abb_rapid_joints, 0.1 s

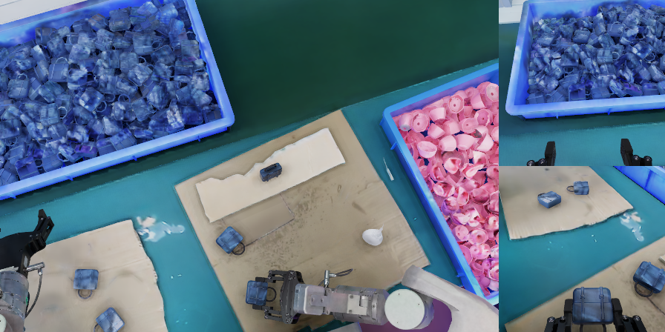R joints -27 43 -35 -118 4 4 17, 210 -8 55, 38 81 -45, 92 -40 6, 40. L joints 23 49 -14 -124 -66 46 23, 431 345 158, 78 -3 -62, -3 -100 1, 70. Camera 159 35 1098, 26 -8 -96, -30 -95 0
T_ROB_R: MoveAbsJ [-26.8,43.4,-34.8,-118.3,3.8,4.4,16.8], vmax, fine, tool0;
T_ROB_R: g_MoveTo 40.2;
T_ROB_L: MoveAbsJ [23.2,49.1,-13.7,-124.5,-66.1,45.7,22.8], vmax, fine, tool0;
T_ROB_L: g_MoveTo 70.0;

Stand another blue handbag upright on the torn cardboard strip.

T_ROB_R: MoveAbsJ [-18.0,45.8,-37.1,-119.5,-3.4,1.0,25.0], vmax, fine, tool0;
T_ROB_R: g_MoveTo 29.9;
